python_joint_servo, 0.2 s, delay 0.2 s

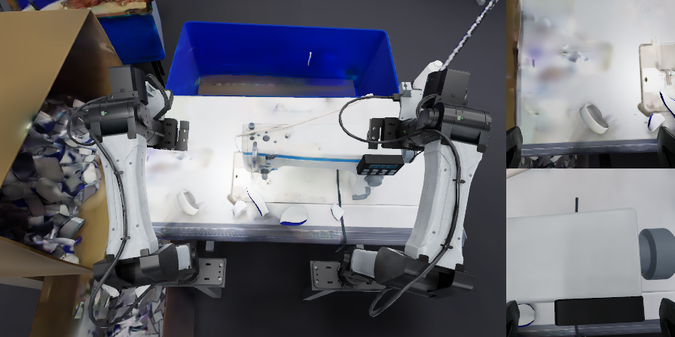R joints -14 76 99 -83 -6 -10, 274 -279 321, 50 -2 -86, -3 -100 1, 98. L joints 10 76 99 -86 5 12, 264 264 315, 46 0 -89, -4 -100 -3, 97. Camera -124 38 889, 47 1 -88, 3 -100 0
right.servo_j([-0.238, 1.326, 1.722, -1.449, -0.097, -0.183])
right.gripper.move(0.098)
left.servo_j([0.181, 1.321, 1.721, -1.504, 0.082, 0.213])
left.gripper.move(0.097)

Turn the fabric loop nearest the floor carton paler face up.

left.servo_j([0.191, 1.340, 1.725, -1.470, 0.105, 0.198])
left.gripper.move(0.098)
